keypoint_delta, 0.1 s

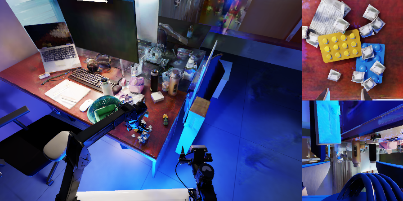R 223 751 303, -4 27 96, -100 -4 -3, 88. L -75 752 417, 10 98 17, 88 0 -48, 32. Camera 839, 1 76 65, 100 -1 0

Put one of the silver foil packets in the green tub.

L500511497485500525482500488
